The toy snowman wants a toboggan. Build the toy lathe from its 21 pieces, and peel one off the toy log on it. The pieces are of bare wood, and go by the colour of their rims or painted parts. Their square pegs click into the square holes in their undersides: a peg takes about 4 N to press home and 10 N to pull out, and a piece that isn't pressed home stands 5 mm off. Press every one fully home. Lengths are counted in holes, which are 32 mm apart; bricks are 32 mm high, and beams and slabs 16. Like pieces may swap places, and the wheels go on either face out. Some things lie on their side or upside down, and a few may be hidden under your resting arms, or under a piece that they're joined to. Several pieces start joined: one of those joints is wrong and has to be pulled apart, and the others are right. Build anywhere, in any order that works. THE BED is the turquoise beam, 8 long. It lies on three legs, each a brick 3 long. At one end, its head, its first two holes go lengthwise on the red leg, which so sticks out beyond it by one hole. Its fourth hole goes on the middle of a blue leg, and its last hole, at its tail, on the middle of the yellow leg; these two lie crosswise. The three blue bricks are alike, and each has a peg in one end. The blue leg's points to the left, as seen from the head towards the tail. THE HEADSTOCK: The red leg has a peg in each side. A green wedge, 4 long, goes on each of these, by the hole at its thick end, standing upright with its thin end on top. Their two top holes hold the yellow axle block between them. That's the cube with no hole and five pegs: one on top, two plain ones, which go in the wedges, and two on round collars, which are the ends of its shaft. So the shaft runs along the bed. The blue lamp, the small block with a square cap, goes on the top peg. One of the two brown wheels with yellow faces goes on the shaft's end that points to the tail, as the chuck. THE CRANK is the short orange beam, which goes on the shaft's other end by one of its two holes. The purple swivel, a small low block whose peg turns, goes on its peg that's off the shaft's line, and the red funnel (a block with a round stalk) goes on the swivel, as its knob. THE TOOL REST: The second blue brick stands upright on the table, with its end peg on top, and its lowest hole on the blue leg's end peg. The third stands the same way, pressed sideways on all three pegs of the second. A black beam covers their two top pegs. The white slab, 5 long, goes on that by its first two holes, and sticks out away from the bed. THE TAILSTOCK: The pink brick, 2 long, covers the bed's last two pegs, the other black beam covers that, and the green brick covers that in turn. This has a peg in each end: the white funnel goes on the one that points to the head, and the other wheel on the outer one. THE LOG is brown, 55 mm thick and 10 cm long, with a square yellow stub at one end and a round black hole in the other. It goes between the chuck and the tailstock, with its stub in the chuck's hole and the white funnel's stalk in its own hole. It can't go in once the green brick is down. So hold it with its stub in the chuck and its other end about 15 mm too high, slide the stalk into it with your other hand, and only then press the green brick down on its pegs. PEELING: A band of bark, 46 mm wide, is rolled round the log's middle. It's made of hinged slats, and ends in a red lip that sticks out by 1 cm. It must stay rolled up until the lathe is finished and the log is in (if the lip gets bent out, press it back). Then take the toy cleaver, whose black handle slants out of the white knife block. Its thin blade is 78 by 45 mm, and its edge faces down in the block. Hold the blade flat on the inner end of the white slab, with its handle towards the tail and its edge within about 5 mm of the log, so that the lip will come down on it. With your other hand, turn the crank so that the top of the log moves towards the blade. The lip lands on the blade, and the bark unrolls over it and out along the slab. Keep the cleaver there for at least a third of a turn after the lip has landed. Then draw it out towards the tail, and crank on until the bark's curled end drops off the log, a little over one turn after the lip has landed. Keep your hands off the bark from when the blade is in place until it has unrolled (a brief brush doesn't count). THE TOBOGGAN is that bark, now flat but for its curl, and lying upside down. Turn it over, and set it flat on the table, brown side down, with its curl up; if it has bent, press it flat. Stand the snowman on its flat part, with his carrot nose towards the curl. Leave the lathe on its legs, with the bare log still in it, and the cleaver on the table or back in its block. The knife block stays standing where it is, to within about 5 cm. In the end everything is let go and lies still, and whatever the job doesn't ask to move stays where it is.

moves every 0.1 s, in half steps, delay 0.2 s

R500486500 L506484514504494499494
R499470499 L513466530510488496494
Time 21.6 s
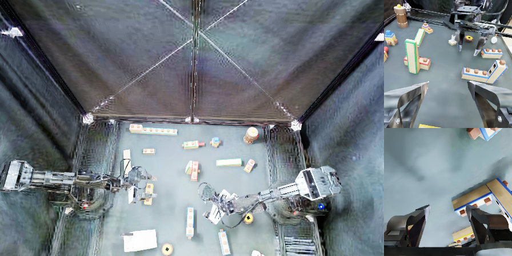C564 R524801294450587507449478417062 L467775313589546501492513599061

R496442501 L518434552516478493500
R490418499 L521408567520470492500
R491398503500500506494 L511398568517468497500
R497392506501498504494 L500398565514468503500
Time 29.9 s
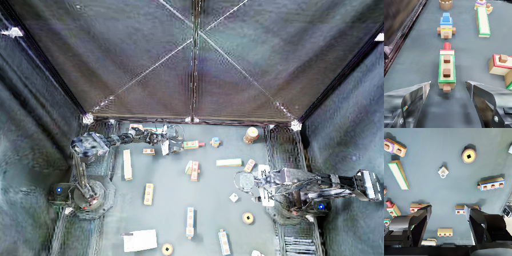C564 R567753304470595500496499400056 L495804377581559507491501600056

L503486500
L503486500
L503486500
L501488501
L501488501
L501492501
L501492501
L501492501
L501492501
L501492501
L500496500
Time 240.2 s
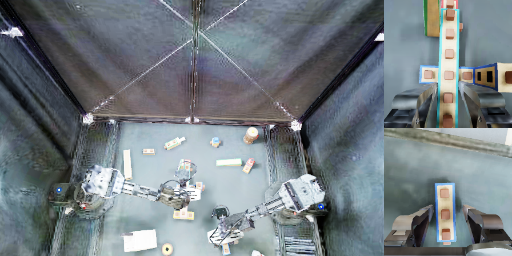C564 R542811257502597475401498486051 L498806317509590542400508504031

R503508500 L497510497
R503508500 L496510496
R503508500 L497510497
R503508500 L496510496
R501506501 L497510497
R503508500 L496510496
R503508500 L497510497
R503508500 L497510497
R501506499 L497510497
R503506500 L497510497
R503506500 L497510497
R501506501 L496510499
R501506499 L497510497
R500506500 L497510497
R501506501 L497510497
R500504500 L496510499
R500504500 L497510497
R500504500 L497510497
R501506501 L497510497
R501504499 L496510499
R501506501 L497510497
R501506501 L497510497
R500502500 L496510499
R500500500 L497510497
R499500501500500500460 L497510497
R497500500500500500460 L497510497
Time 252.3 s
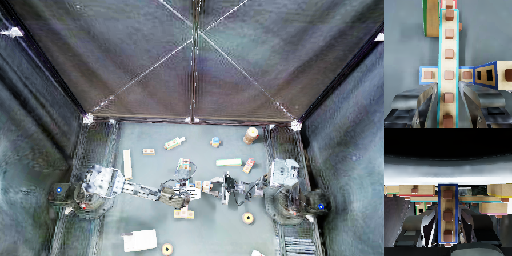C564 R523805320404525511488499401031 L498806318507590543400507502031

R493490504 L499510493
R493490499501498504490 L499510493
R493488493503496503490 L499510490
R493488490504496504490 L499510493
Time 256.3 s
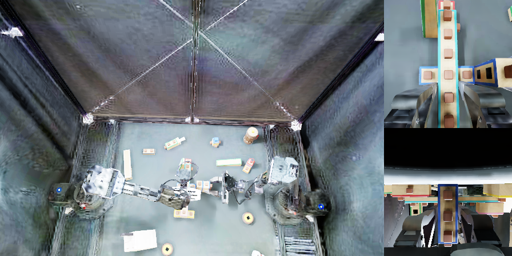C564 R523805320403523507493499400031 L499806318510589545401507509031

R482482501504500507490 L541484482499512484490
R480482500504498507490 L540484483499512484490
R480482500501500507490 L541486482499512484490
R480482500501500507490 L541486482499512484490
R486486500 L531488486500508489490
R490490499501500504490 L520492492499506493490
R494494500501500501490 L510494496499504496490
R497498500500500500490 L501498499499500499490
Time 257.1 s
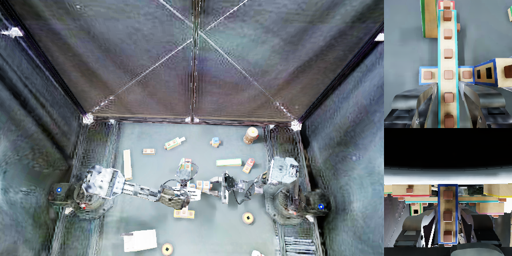C564 R523805320403523507492499400031 L499806318510589545401507509031

R497498500500500500517 L503498500499500499514
R497498500500500500517 L504496499500500497509
R497498500500500500515 L503498497499502499507
hold
hold
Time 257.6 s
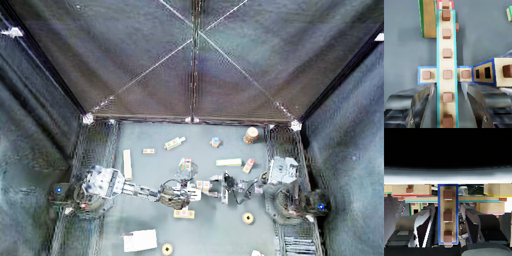C564 R522805320403523507492499400046 L500806318511589545401508509040

hold
hold
L499486493
L496472487
L496446476
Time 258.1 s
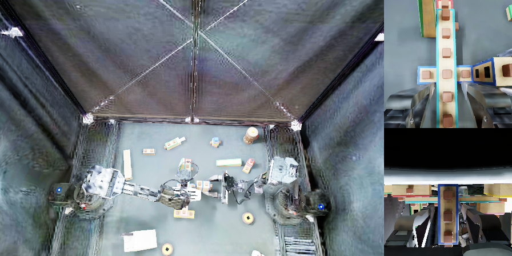C564 R522805320403523507492499400047 L500806318511589544401507509040

L497424466
L507388468500500494500
L513362476501500493500
R516498499 L517344500501502490500
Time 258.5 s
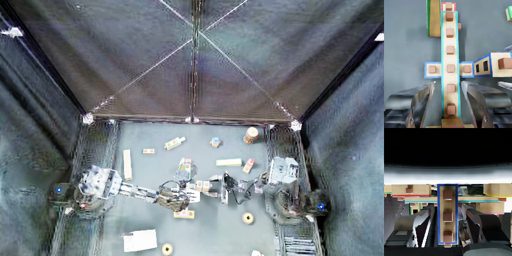C564 R522805320403523507492499400047 L498799315509589545401505509040

R528494497 L518340513500506489500
R554488498 L536386554503520480500
R572482499 L555432592506530472500
R557464500 L560472612509534469500
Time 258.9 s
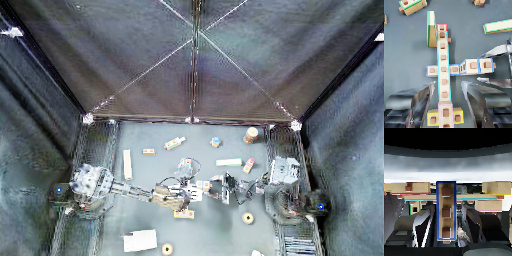C564 R524803319403522507493499400047 L500777314513588545401507514040

R534452497499498499500 L550496616513534470500
R516446493 L540502601514536472511
R510448499 L533500591516538473511
R506448509500502494500 L523496581519540473506
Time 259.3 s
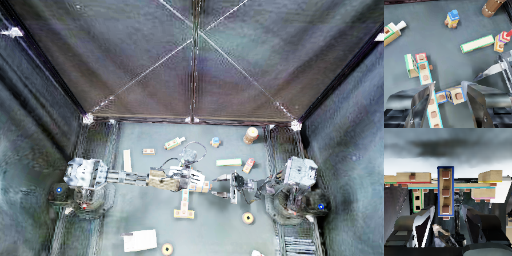C564 R531795318402521506494499400047 L509775332536582544409520536042

R501448516503504492500 L516494576519540473500
R488452542511510486500 L508490568520540475500
R473456566516516482500 L502488562520538475500
R460468596520524475500 L494484551521538473500
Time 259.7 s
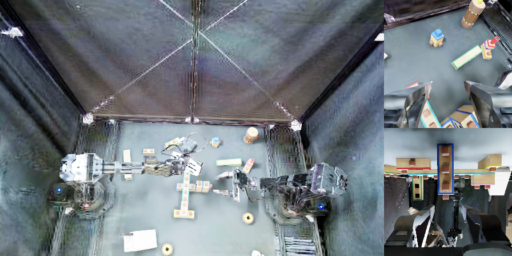C564 R532785319403524506493500400047 L513777346557572540424526560050

R448476616523528469500 L488484542521540473500
R445482627521528465500 L480482531523540475500
R448488633520528463500 L473480524520536472500
R458486631516526462500 L465478515519534470500
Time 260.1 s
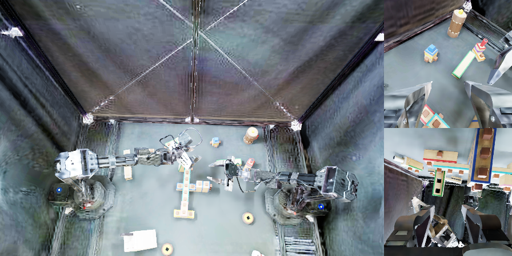C564 R526779331408535520484513402047 L512778354572561533443526578050

R467484626512524460500 L459476504523538472500
R478480617509522460500 L453470495523536469500
R484476612507520459500 L446470488520534469500
R491472602502518462500 L441468480520532466500
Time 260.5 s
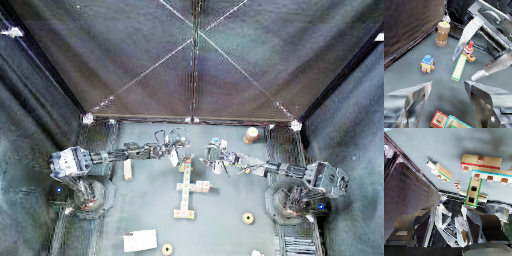C564 R518776355425554538474530408047 L506776357588543520469520593050

R497470593499516462500 L437466476520530466500
R505466585495514463500 L434462467517526463500
R511464576490512465500 L428462464517524463500
R517462565488510465500 L434484464514522463500
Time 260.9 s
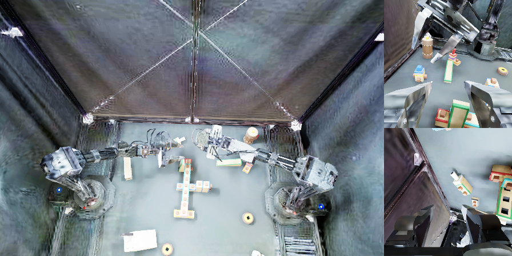C564 R517772371445570545475538411047 L495772352597524505492510599050

R519460557486506466500 L441506468512520466500
R524458547483504469500 L462546479503512477500
R529456541482502470500 L480576491497504489500
R532452530479498470500 L492590497494498494500
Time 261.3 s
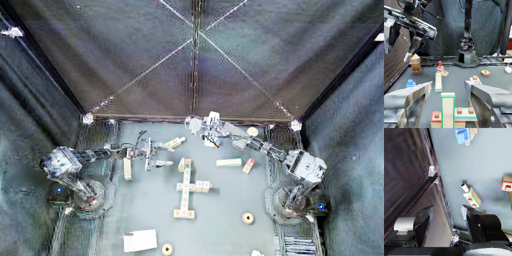C564 R520766381464584541481537409047 L485770346600504492508499600050

R537450523478496472500 L494592503494496497500
R538448513475492474500 L507568504493494499500
R542446509473490476500 L518546502494496500500
R548444500472488477500 L524522499
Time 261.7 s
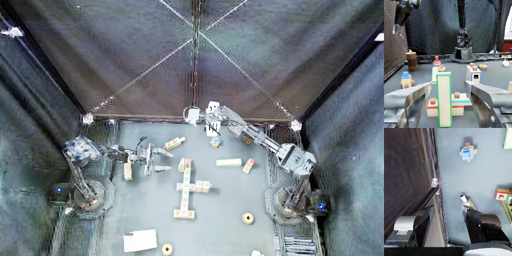C564 R525759384480594529490527404047 L483783345600500491509498600050

R551444492470486479500 L527508499
R544492496470484481500 L518504502
R535542502472482483500 L508504503
R523586509482490490500 L504502504
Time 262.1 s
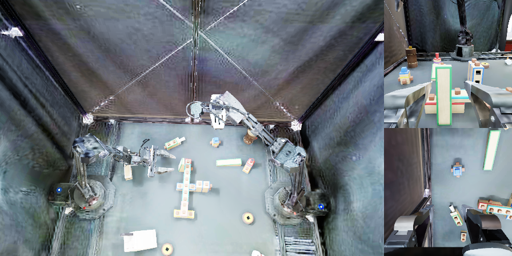C564 R533751383493599510503510401047 L487787344600500491509499600050

R511606509490496496500 L504504504
R507616504 L504504504
R510614499 L504504504
R517608492 L503502503
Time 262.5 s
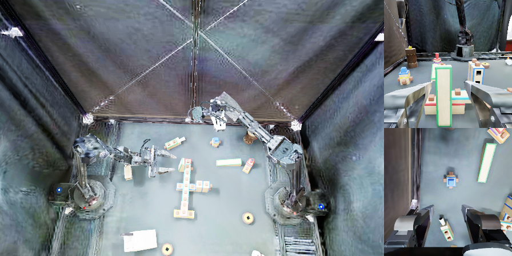C564 R536766384499600500509500400047 L487787344600500491509499600050

R521602487 L503502503
R518574490
R513550496
R507526499
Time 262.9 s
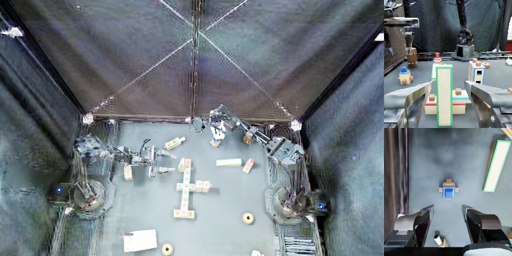C564 R538787382500600499510499400047 L487788345600500492508499600050

R506516500
R504506501
hold
R504498501
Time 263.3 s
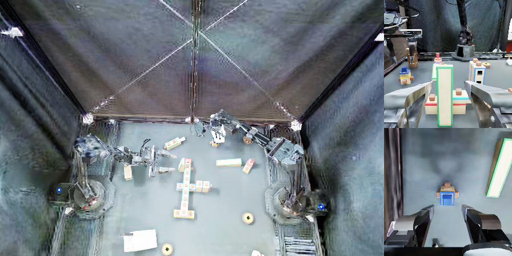C564 R538794381499600500509500400047 L487788345600500492508500600050

R506496503
R506496503
R504496501
R503496503
R504496501
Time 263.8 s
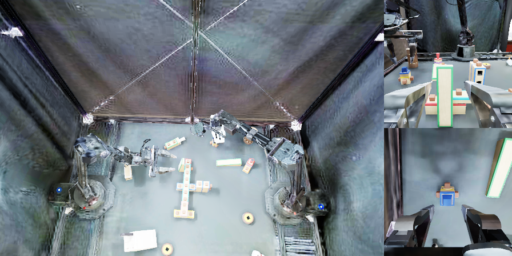C564 R539794381499600500510500400047 L487788345600500492508500600050

R503494503
R504496501
R503496503
R503496503
R503496503
R503496503
R503494503
R503496503
R503496503
R501496501
R501496501
R501496501
R501496501
R501496501
R501496501
R500496500
hold
R500506500 L508500503
R500514500 L517502503
R500530500 L525502500
R500540500 L528502500499502501500
R503538497 L520504500
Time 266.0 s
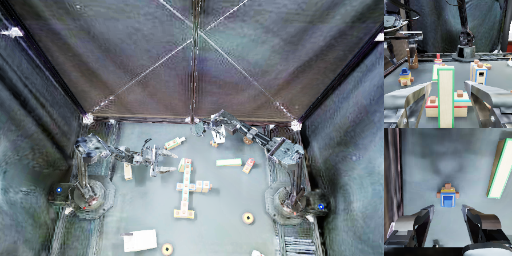C564 R539795382498600500509500400047 L489787345600500492508500600050

R503538497 L516504502
R503538497 L516502502
R501538496 L516502499
R501530496 L511502500
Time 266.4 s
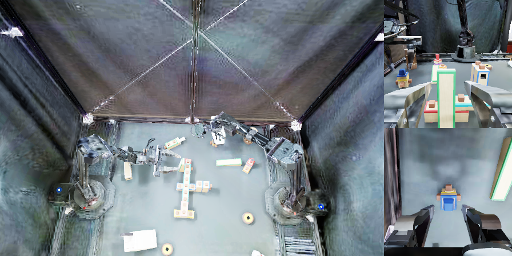C564 R539799382497600501509501400047 L493788345600500491509500600050

R503528497 L508502500
R501528496 L508502500
R503532497 L510500499
R501526496 L507502499
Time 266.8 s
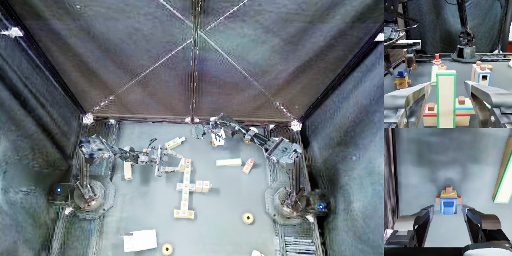C564 R539802382497600501509501400047 L495788345600500491509500600050

R501524496
R501526496
R503522497
R501518496
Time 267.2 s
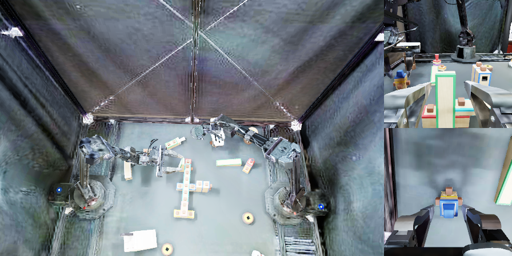C564 R539804382497600501509501400047 L496788345600500491509500600050

R501516496
R503516494
R501514496
R501516496
R501514496
R501514496
R501516496
R501514496
R501514496
R501510496
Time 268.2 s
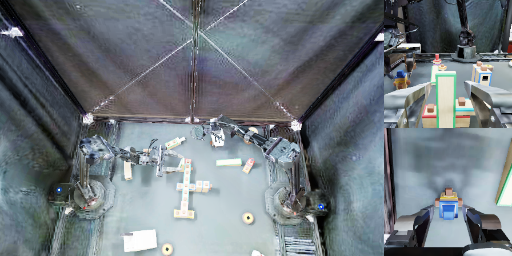C564 R539805382498600500509501400047 L496788345600500491509500600050

R500506497
hold
hold
hold
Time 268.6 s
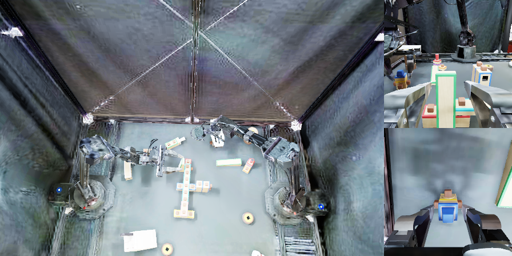C564 R539807382498600500509500400047 L496788345600500491509500600050

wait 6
R500500500500500500460 L500498500500500500460
R500500500501500499460 L501498501500500500460
R501500501501502499467 L499500501500500500463
R501500499500500500470 L500500500500500500470
R500500500500500500470 L499500499500500500470
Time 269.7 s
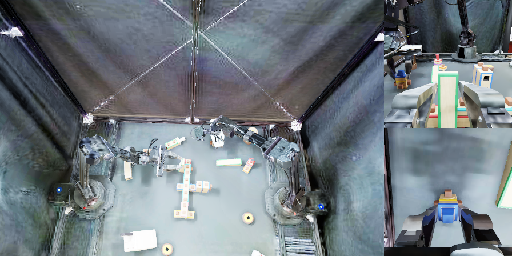C564 R539807382498600500509500400031 L496788345600500492508500600031

R501500499500500500470 L500498500500500500470
R500500500
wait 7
R500486500
R500470500
R490450490501486501490
R475428483504472504490
R455424471506450509490
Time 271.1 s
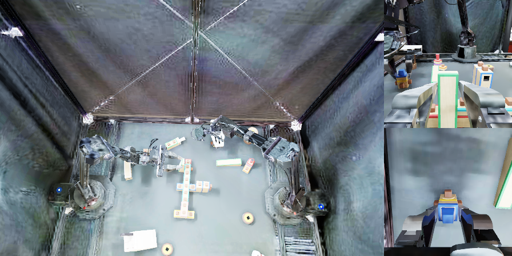C564 R540806381500600498510498400031 L496788345600500492508501600031

R444434460507438510490
R441440452507434513490
R442440450507432513490
R445442447507432513490
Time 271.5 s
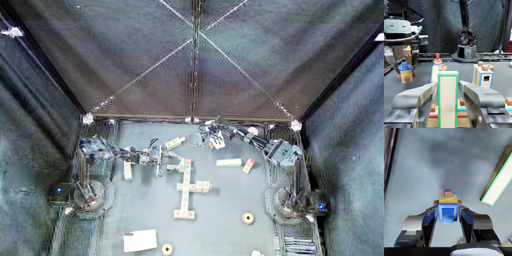C564 R534798375498600499540500408031 L496788345600500492508501600031

R447442446507432513490
R448440444507434513490
R448440442510434513490
R454442439510434513490
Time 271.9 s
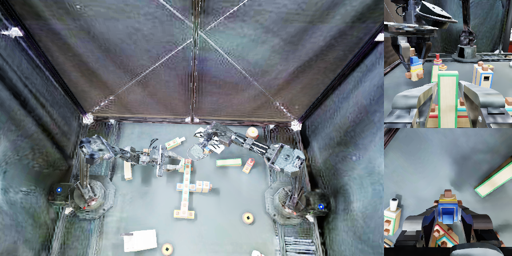C564 R525792365493600499575505434031 L496788345600500492508501600031

R455442437510432513490
R459442436508432511490
R462444436508434511490
R458458446507444513490
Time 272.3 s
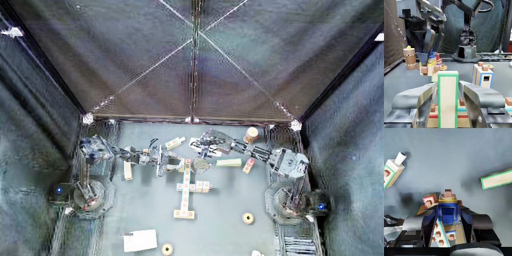C564 R519786356489599500594511466031 L496788345600500492508501600031

R452472454506452511490
R454492473504472507490
R459504490503490506490
R469512500
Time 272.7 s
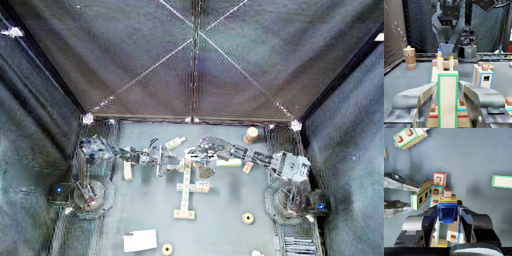C564 R512780345484599499599516506031 L496788345600500492508501600031

R475508503
R482504501
R487498501
R490494499
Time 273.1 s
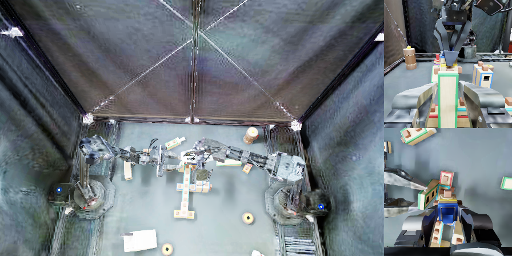C564 R508783344483599499598517508031 L496788345600500492508501600031

R492492500
R492492500
R492492500
R492492500
R492494500
R493492499
R492492500
R492492500
R492492500
R494494500
R492492500
R496496499
R494494500
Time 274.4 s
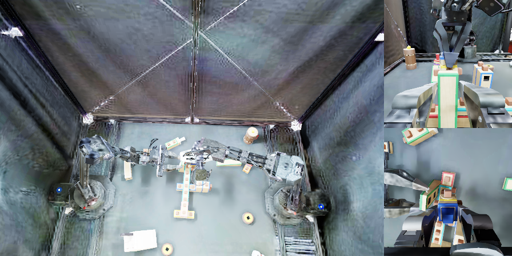C564 R507783344483598499598517509031 L496788345600500492508501600031

R497496500
R497494500
R497494500
R496496501
R496494499
R497498500
R497498500
R497496500
hold
R496498499
R494496497
R489496497
R486498500
R484498501
R484498501
R484498501
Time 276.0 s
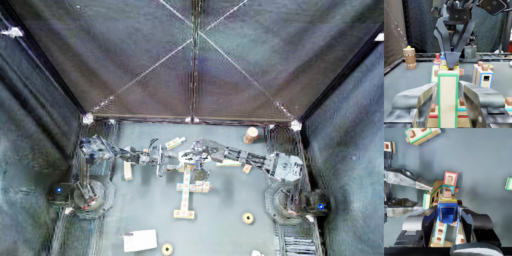C564 R505783344482598499598518509031 L496788345600500492508501600031

R483498500
R500500500
R500500500500500500490
R503500500
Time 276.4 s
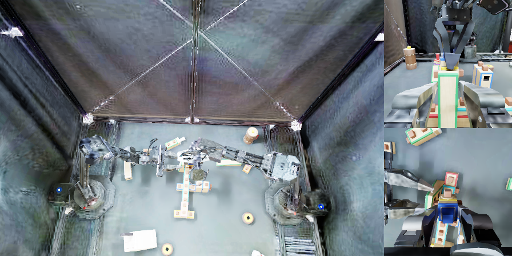C564 R504783344484599499598516508031 L496788345600500492508501600031

hold
R506496500
R510498499
R511496497
R511490497
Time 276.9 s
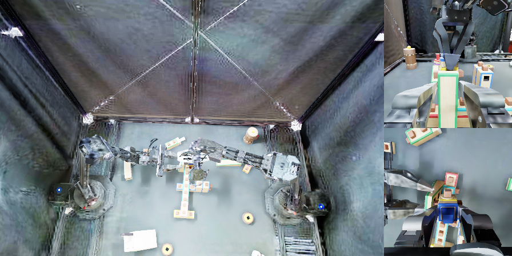C564 R504784344484599499598516508031 L496788345600500492508501600031

R509486497500500503490
R507484496
R507486496
R506488497
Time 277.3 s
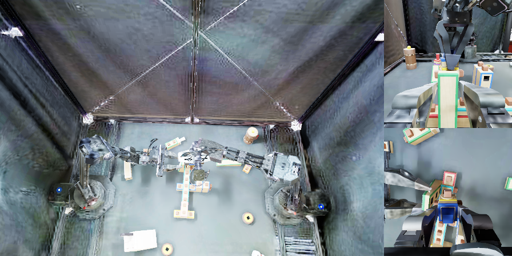C564 R505784344484599499598516508031 L496788345600500492508501600031

R504492499
R504492499
R504492499
R504492499
R504492499
R506492497
R506492497
R504494499
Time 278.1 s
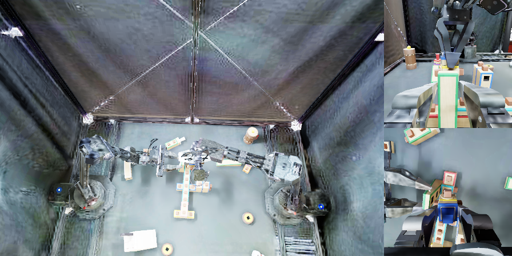C564 R506783344483599499598517508031 L496788345600500492508501600031

R503494500
R501494499
R501494499
R501494499
R501494499
R501494499
R501494499
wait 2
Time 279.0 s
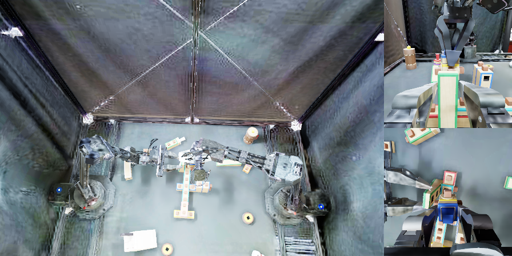C564 R506782344483599499598517508031 L496788345600500492508501600031

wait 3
R497500500
R490498501
R486500500
R480502500
R479506501
R479506504
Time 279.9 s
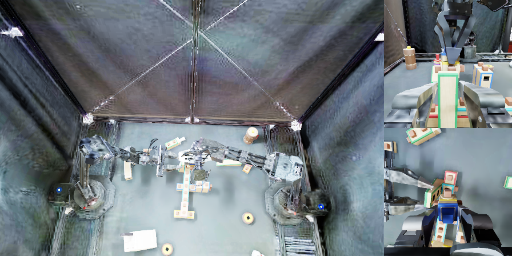C564 R505781344483598499598517509031 L496788345600500492508501600031

R479506504
R500500500
R500500500500500500490
hold
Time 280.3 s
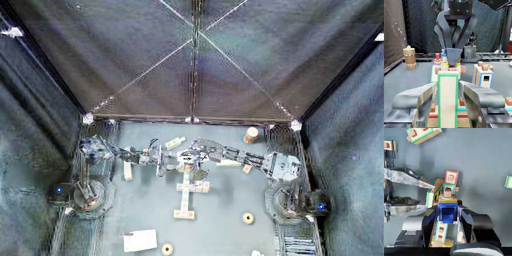C564 R504781344484599498598516509031 L496788345600501491509501600031

hold
R496498501
R496502504
R493504507501500504490
